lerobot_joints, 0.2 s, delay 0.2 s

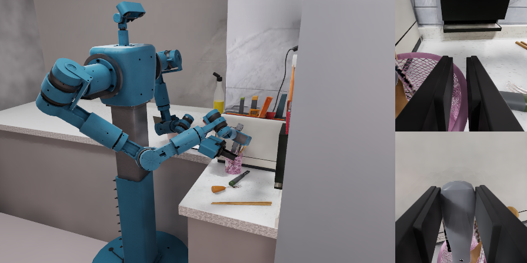R joints 140 -111 51 59 65 -59 150, 482 169 185, 1 92 -39, 95 -13 -28, 24. L joints 79 90 123 102 32 -47 141, 469 120 96, 95 -10 -29, -10 -99 1, 9. Camera 746 -1150 695, -32 88 -34, 94 34 0
{"right_j1.pos": 139.7, "right_j2.pos": -111.4, "right_j3.pos": 50.5, "right_j4.pos": 59.3, "right_j5.pos": 65.0, "right_j6.pos": -58.7, "right_j7.pos": 150.0, "right_grip.pos": 34, "left_j1.pos": 78.9, "left_j2.pos": 89.6, "left_j3.pos": 123.0, "left_j4.pos": 101.8, "left_j5.pos": 32.2, "left_j6.pos": -47.3, "left_j7.pos": 141.4, "left_grip.pos": 13}

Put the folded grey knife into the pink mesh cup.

{"right_j1.pos": 137.4, "right_j2.pos": -108.2, "right_j3.pos": 46.6, "right_j4.pos": 57.2, "right_j5.pos": 70.5, "right_j6.pos": -54.4, "right_j7.pos": 144.4, "right_grip.pos": 28, "left_j1.pos": 78.9, "left_j2.pos": 89.6, "left_j3.pos": 123.0, "left_j4.pos": 101.8, "left_j5.pos": 32.2, "left_j6.pos": -47.3, "left_j7.pos": 141.4, "left_grip.pos": 8}
